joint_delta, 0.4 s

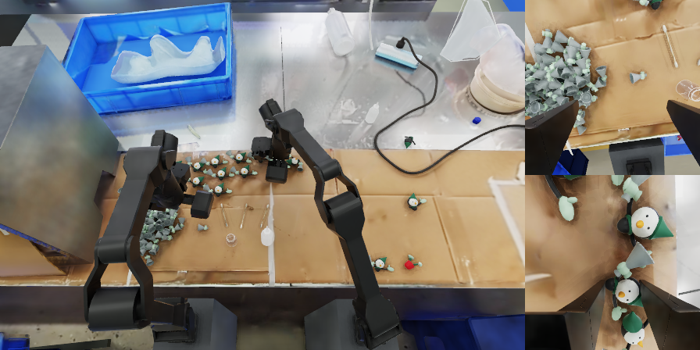R joints 25 145 130 -67 0 -58, 476 -15 18, 13 6 -99, 98 -14 12, 32. L joints 3 89 73 -74 0 13, 265 244 122, -1 0 -100, -18 -98 0, 86. Camera -21 24 833, 48 1 -87, 1 -100 -1

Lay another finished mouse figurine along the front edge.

R500502505496500500481
